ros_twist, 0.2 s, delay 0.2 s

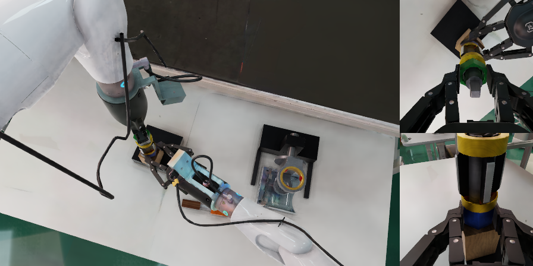R 456 187 121, 41 87 -27, 91 -42 0, 35. L 458 186 234, 0 0 -100, -82 -58 0, 35. Camera 232 5 931, 34 7 -94, 20 -98 0

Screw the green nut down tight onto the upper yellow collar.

right_twist: {linear: {x: 0.000, y: 0.000, z: 0.000}, angular: {x: 0.00, y: 0.00, z: 0.00}}
right_gripper: {position: 0.000}
left_twist: {linear: {x: 0.001, y: -0.002, z: -0.003}, angular: {x: 0.01, y: 0.01, z: -2.01}}
left_gripper: {position: 0.000}
